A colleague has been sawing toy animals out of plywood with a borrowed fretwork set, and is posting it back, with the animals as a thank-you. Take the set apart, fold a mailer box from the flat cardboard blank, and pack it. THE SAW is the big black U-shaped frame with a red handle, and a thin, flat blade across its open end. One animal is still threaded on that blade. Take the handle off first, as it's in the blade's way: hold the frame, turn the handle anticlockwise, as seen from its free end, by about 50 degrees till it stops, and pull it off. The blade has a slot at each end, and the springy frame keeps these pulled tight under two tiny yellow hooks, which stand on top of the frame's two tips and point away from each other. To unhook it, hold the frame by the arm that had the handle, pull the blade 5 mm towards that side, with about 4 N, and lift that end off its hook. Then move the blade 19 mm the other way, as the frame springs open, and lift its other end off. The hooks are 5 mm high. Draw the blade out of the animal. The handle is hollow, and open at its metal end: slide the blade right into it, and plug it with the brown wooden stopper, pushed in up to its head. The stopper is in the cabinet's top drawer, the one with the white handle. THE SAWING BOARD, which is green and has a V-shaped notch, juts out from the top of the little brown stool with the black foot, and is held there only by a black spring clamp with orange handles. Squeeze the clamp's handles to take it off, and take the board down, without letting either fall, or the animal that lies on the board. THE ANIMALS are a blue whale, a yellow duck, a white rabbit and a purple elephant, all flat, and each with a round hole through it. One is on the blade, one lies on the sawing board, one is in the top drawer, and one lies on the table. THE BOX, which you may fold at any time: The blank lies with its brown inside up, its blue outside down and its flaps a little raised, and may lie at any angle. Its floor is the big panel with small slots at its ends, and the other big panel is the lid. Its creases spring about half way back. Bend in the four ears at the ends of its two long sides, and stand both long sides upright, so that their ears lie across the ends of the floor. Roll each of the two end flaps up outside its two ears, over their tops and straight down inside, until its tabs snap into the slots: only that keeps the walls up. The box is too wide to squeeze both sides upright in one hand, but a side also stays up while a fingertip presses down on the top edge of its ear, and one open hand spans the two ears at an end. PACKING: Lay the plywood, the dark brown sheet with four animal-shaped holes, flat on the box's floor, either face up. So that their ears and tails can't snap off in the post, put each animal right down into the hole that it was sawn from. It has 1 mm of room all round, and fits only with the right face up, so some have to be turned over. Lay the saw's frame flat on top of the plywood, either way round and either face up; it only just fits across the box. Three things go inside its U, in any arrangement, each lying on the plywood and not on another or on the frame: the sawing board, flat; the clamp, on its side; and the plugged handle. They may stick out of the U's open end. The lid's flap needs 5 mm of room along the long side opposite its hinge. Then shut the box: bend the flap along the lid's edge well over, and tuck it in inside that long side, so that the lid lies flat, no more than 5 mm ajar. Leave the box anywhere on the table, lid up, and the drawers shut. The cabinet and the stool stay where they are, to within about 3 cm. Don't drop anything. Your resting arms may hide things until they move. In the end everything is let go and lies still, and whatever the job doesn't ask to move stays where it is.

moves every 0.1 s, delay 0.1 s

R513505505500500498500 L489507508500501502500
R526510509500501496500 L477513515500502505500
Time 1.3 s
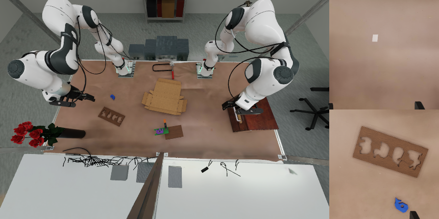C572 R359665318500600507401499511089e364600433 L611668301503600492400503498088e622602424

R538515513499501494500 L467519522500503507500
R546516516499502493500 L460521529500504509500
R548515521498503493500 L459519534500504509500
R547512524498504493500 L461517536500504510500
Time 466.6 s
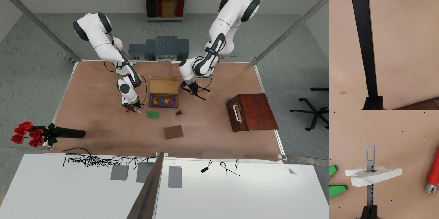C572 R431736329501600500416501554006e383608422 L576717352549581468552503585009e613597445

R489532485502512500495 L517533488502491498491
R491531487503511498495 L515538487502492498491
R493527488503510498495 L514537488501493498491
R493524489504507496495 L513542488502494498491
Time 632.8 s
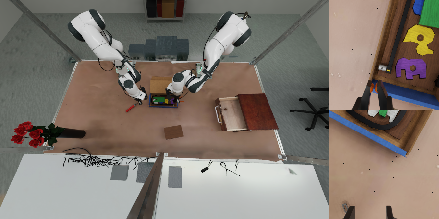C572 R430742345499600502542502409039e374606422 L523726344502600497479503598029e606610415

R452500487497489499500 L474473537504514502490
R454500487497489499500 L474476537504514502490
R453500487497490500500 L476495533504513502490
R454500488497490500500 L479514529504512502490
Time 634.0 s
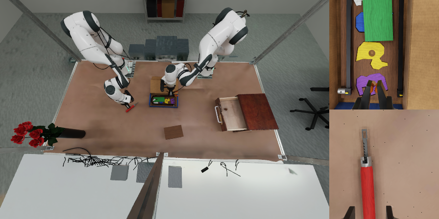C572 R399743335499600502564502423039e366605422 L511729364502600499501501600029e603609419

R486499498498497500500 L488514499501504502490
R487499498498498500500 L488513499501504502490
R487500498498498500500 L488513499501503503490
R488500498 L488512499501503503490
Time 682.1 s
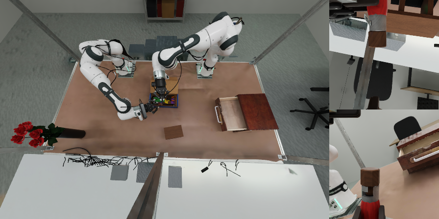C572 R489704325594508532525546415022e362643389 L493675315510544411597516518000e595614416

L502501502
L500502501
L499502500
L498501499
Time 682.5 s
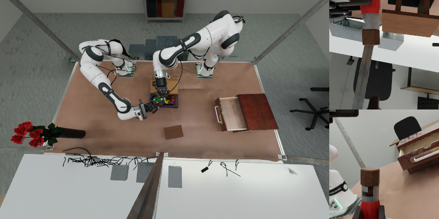C572 R489704326594508533525546415022e362643389 L494675316510544411597515518000e596613417

L498500499
L498500498
L499500498
L499500498e498499503
L499500499
L499499499
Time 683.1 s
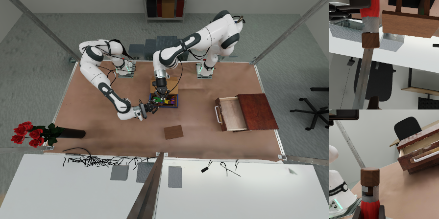C572 R489704325594508533525546415022e362643389 L494675316509545411597515518000e596613417

L499498499
L498497501
L497497501
L498498500
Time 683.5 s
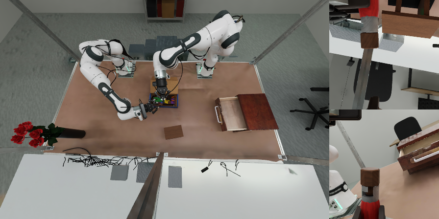C572 R489704325594508533525546415022e362643389 L494675316509545411597515518000e596613417

hold
hold
hold
hold
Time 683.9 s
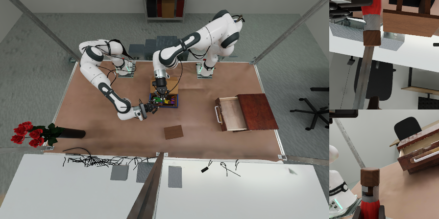C572 R489704325594508533526546415022e362643389 L494675316509544411597515518000e595612418

hold
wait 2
L513507499502496503500
L528512498505492505500
L541515497506488506500
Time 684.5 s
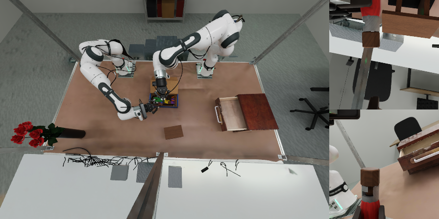C572 R489703325594508533526546415022e362643389 L495676316510546412597516520000e595612418

L537511497504490504500
L542510499504489504500
L546512502505488505500
L552514503506486506500
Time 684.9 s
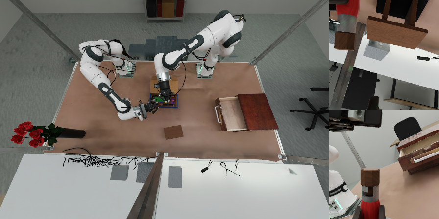C572 R489703325594508533526546415022e362643389 L504680314517553417593520531000e598612417

L542509503503490504500
R504505503498499506490 L544509503503490503500
R507509506496499510490 L545512505504489504500
R510513509494499515490 L550515505506487505500
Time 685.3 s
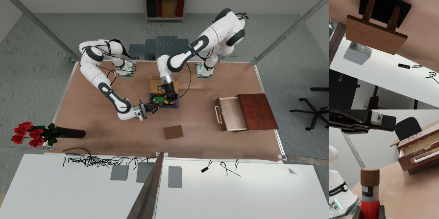C572 R489704326594508533526546415022e362643389 L515684313524559423587523544000e601610418

R508512508495500514490 L540510504504490504500
R507511510494500517490 L541510503504490504500
R504512512493499519490 L543512503504489505500
R502516514492499522490 L548515504506488506500
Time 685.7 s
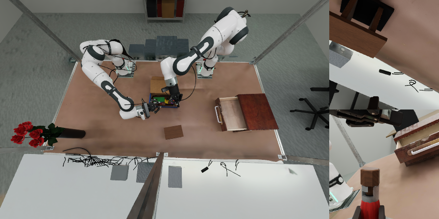C572 R494706327593517533522545414022e365642389 L526687312529565430580523556000e604608419

R499513513493499519490 L539512504504491504500
R498514513492500519490 L541512503504491504500
R497515513492500520490 L543513504504489505500
R497518514491500522490 L548515504505487506500
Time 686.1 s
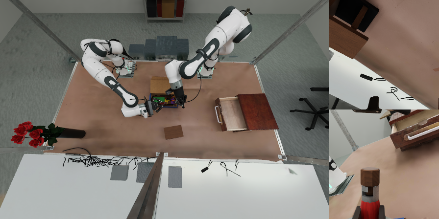C572 R497709330589532533517543412022e371637392 L538692312533572439570524567000e608607420

R495514512493500518490 L539511503503491504500
R496513512492500518490 L541511503504491504500
R495514511492500519490 L543513504505489505500
R495516511491501521490 L548515505506487505500
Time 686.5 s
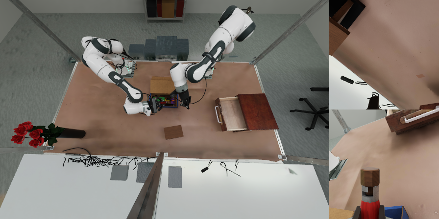C572 R500713333584545532513541410022e375633395 L549696311536578448561523576000e611606420

R493512509493501517490 L539510504504491503500
R494510509492501518490 L540511503504491504500
R493510509491501519490 L542513505505490504500
R493512509491501520490 L547515505506488505500
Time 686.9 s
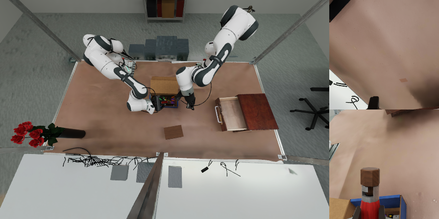C572 R503717336578555531509539408022e380631397 L558699310537582456551522583000e613605420

R492508507492501516490 L538511505504491503500
R493507507492501517490 L540512504505491503500
R492508506491501518490 L541513505506491504500
R492510506490501519490 L546515505507489505500
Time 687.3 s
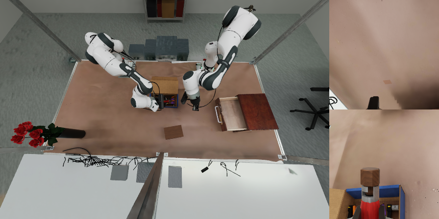C572 R505721339568568528504535406022e386629401 L570703309537587467537519591000e617605420

R492505503491501515490 L538511505505493503500
R494503504491501515490 L540512504506493503500
R493503503491501516490 L541513505507492504500
R494505502490501518490 L545515506508490505500
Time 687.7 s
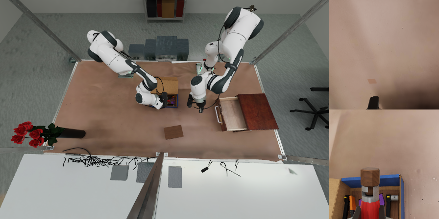C572 R507725342559577525501531405022e390628403 L580707309535590475527516595000e619605419

R494500499491501514490 L536512505506493503500
R497499499491501514490 L538514504507493503500
R497500499491501515490 L537517504508492504500
R496501499490501517490 L542520504509491505500
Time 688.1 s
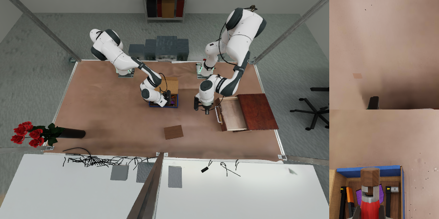C572 R509729345546586520497524403022e397627407 L592710308533593485513512598000e623605418

R495498499492501513490 L533517504508494504500
R497499501492501514490 L534521503508493504500
R497500501492500516490 L533524502508493505500
R496501499492500517490 L530523501508493505500
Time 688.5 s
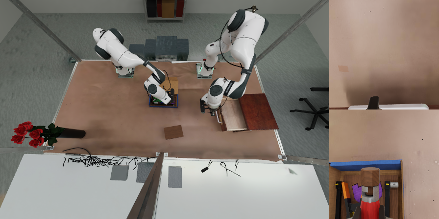C572 R510732348534593515495518402022e403628410 L603714309529595493502506600000e626606416

R502503501490500519490 L527531500507495504500
R507507501489500521490 L522538499506498503500
R510511502488500523490 L515545499504500502500
R513513502488500524490 L511549499503502502500
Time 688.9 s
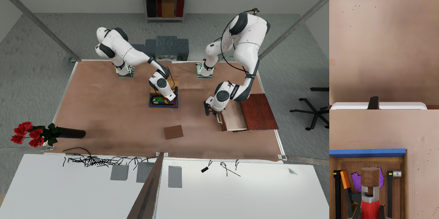C572 R511734352518598509493511401022e409630414 L611721309527596499496502600000e629608413

R510508496490501517490 L514544499502502501500
R507502489493501510490 L519536500501503499500e506509488
R500497482495501505490 L525523501500503498500e505504495
R494492479496501503490 L529513503500503497500
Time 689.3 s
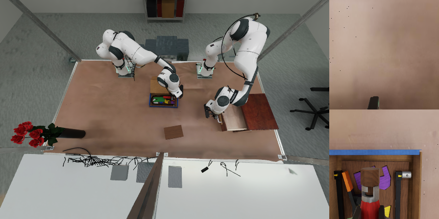C572 R516740357501600503493503400022e418637417 L615733308523597502494500600000e631612408

R492489480496501502490 L531505504500504496500
R493488484497501502490 L533502505500505497500
R495490490 L541501506500505497500
R497493495 L549501508500505497500
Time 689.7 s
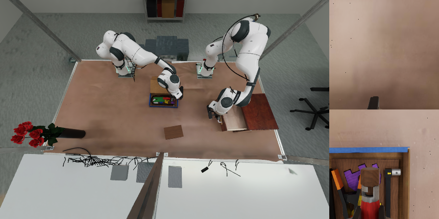C572 R515738352500600501492501400022e419638416 L622735307523597501493500600000e633612408

R499497499 L556500510500505496500
L562500512501505496500
R499501502 L563499512501505496500
R499501502 L563499513501505496500
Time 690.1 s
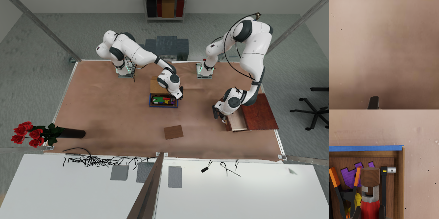C572 R514737351499600500492500400022e419638416 L633735306523597501493501600000e636612409

R500501502 L561500512501505496500
R500501502 L560500512501505496500
L557500512501505496500
L552500512501505496500
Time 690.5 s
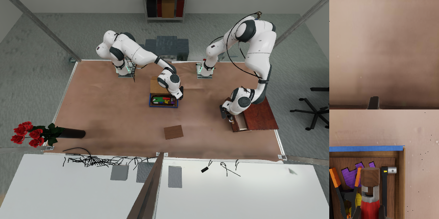C572 R515737352499600500492500400022e419638417 L649735307523597501493501600000e640612411

L543500512501505496500
L536500512501505496500
L530500511501505496500
L524500511502505496500
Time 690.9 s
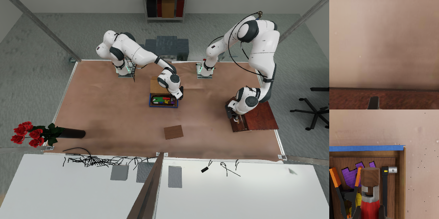C572 R514737352499600500492500400022e419638417 L660735307523597500493501600000e643612412

L523500510502505496500
L521500510502505496500
L521500510502505497500
L522500509502504497500
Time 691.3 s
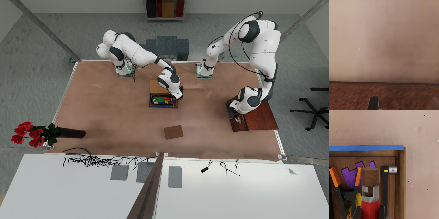C572 R514737352499600500492500400022e419638417 L664735308523597500494501600000e644612412

L522500509502504497500
L522500509502504497500
L519500508501504497500
L518500508502504497500
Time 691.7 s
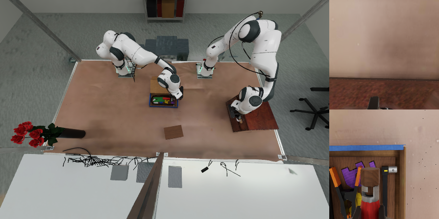C572 R514737352499600500492500400022e419638417 L666735308523597500494501600000e645612412

L518500508502504497500
L518500508502504497500
L518500508502504497500
L518500508502504497500
L518500508502504497500
L518500508502504497500
L518500508502504497500
L518500508502504497500
L518500508502504497500
L518500508502504497500
L518500508502504497500
R501512500494500500490 L518500508502504497500
R502525500489500500490 L518500508502504497500
R502537501485500500490 L518500508502504497500
R501542503484499501490 L518500508502504497500
R500539503485499501490 L518500508502504497500
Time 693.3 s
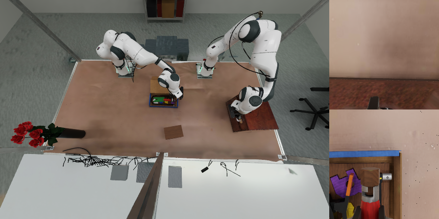C572 R516744351500599489492490401022e421638419 L666735308523597500494501600000e645612412

R499535501487500501490 L518500508502504497500
R499527498491500501490 L518500508502504497500
R499522496495500501490 L518500508502504497500
R500519494 L518500508502504497500
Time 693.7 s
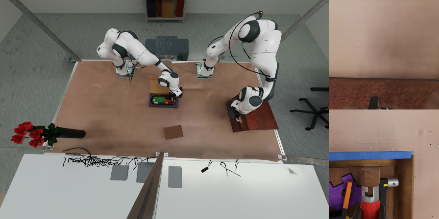C572 R516755353499597477493477403022e423639422 L666735308523597500494501600000e645612412

R501519493 L518500508502504497500
R502520493 L518500508502504497500
R503522494 L518500508502504497500
R504521495 L518500508502504497500
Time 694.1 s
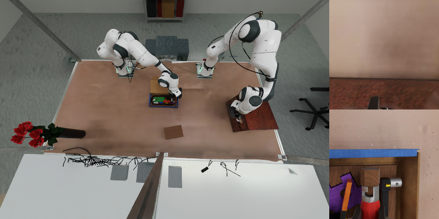C572 R515758352499597477494477403022e424640422 L666735308523597500494501600000e645612412

R504520494 L518500508502504497500
R505517494 L518500508502504497500
R505515493 L518500508502504497500
R505511493 L518500508502504497500
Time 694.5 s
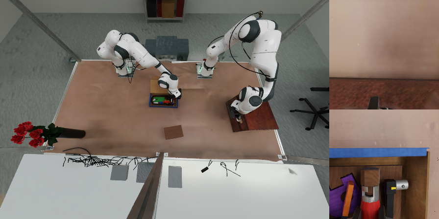C572 R515762353499597477494477403022e425642422 L666735308523597500494501600000e645612412

R506509493 L518500508502504497500
R506509494 L518500508502504497500
R506509494 L518500508502504497500
R506509494 L518500508502504497500
R506509494 L518500508502504497500
R506508494499501500514 L518500508502504497500
R505507496499501500507 L518500508502504497500
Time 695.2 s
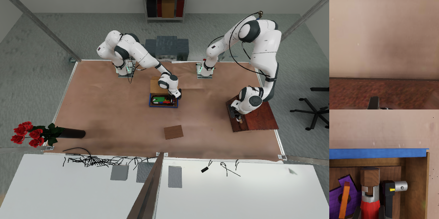C572 R515763352499597476493476403022e425643421 L666735308523597500494501600000e645612412

R504504497499500500507 L518500508502504497500
R501502498 L518500508502504497500
R499502500 L518500508502504497500
L518500508502504497500
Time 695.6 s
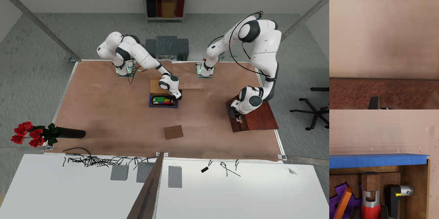C572 R517765351499597475493475403029e426645421 L666735308523597500494501600000e645612412

R498499500 L518500508502504497500
R498499500 L518500508502504497500
R498499500 L518500508502504497500
R498499500 L518500508502504497500
R498499500 L518500508502504497500
R498491500 L518500508502504497500
R498483500 L518500508502504497500
R498473500 L518500508502504497500
R498463500 L518500508502504497500
R496452502 L518500508502504497500
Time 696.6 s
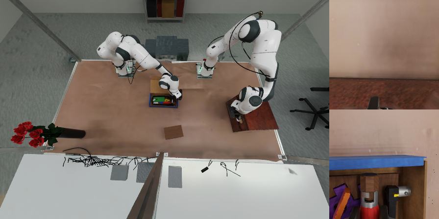C572 R517763350500597475493475403029e426644421 L666735308523597500494501600000e645612412

R495446504 L518500508502504497500
R494442506 L518500508502504497500
R494442509 L518500508502504497500
R493457511503499501500 L518500508502504497500
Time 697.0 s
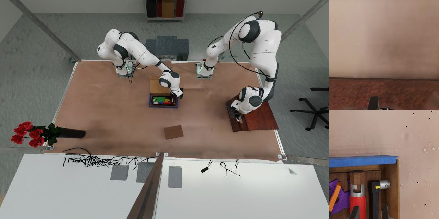C572 R518748348499596473491473404029e424639422 L666735308523597500494501600000e645612412

R493473513503498501500 L518500508502504497500
R493487513504498501500 L518500508502504497500
R493495514504498501500 L518500508502504497500
R494496514504498501500 L518500508502504497500
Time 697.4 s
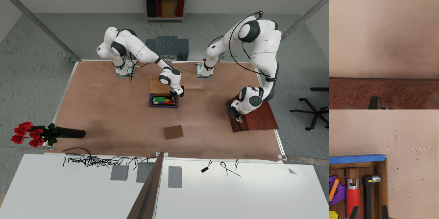C572 R518743348499596472491472404029e423636424 L666735308523597500494501600000e645612412

R495495513504498500500 L518500508502504497500
R495493511503498500500 L518500508502504497500
R495492508503499499500 L518500508502504497500
R496493505 L518500508502504497500
